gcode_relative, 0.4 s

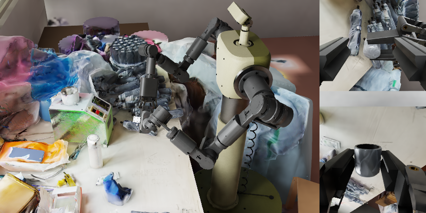R 447 -47 192, 14 46 -88, -90 -31 -31, 35. L 467 10 225, 5 -86 -50, -20 -50 84, 58. Camera 533 1500 1315, -8 -82 -56, -99 10 0

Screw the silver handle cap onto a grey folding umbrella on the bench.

T1 G91 G1 X19.0 Y9.1 Z9.3 A4.9 B7.3 C-18.2 S30.4
T2 G91 G1 X-1.2 Y-1.3 Z0.4 A-0.1 B0.1 C0.1 S57.4
